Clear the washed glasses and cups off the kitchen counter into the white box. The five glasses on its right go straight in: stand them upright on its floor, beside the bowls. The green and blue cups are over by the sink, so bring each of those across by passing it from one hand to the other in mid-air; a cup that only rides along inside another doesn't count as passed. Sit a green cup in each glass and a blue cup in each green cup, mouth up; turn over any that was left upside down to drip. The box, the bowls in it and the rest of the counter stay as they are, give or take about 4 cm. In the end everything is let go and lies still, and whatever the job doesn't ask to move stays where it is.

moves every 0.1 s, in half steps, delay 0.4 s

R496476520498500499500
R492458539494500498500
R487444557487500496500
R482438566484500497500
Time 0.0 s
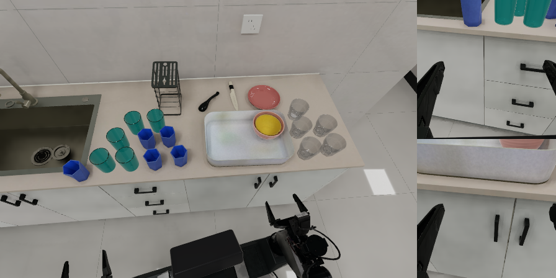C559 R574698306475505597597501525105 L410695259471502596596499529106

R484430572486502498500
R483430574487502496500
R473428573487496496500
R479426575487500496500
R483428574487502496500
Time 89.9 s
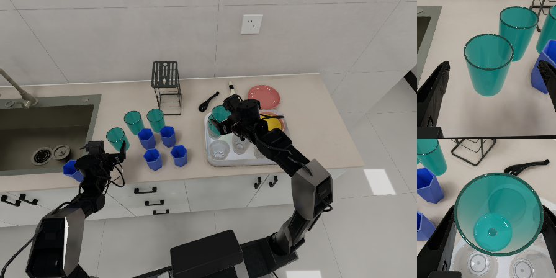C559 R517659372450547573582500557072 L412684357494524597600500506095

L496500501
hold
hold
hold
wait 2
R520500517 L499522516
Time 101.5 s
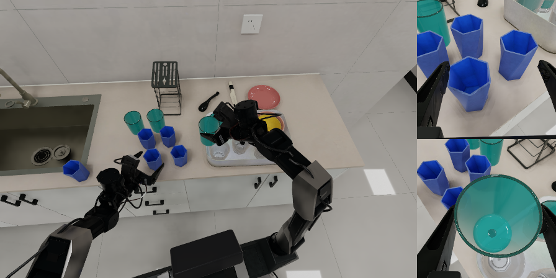C559 R505658358426548548554500584073 L454682338547524585588500452095

R499496496502504501490 L482504497
R497496495 L482506497
R497496495502502501490 L482506499500496500500
R497496495 L488504498
R497494495 L492500500
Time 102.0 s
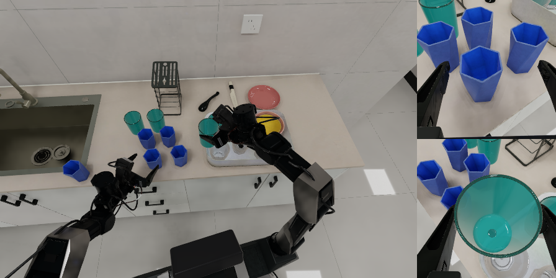C559 R505659357428548551557500582073 L450684337545524586589500454095

R499494498 L496498501
R499494498 L496500501
R499494498
R501494498
hold
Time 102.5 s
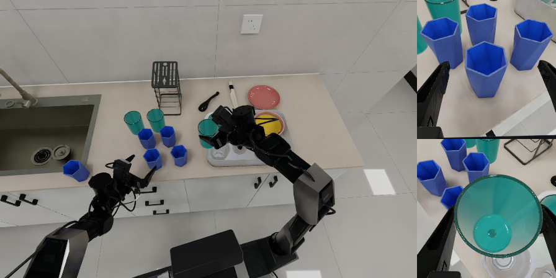C559 R504660357429548552559500581073 L448685337544524587589500455095

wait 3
R525506499 L504524514
R552510499 L508546528
R564526503 L512572535
R561538506 L516580536
R547544502 L516564530
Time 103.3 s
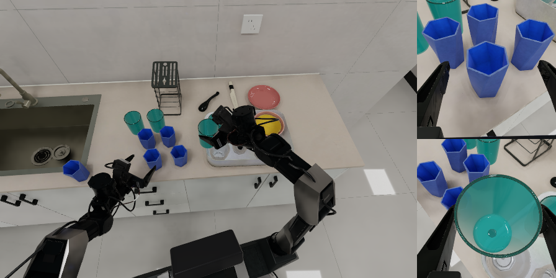C559 R504659356428547551558500581073 L447685337543523587589500455095

R529558501 L516552524
R514568502 L514546521
R506570500 L513536519
R506572500 L512534514500502500481
R504576501 L512528514500502500481
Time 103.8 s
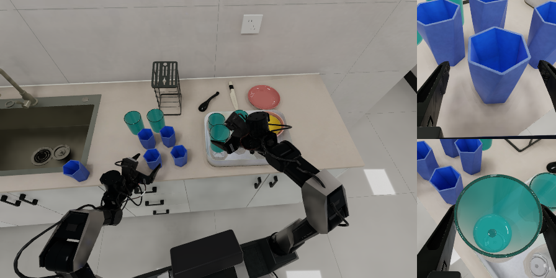C559 R515667356428547551558499582073 L449699345543524587590500456095

R504558501 L512518510500500500489
R504550501 L511508505500500500460
R502552501 L508500502500502500460
R502552501 L506500502500502500460
R502546501 L505498504502502501460
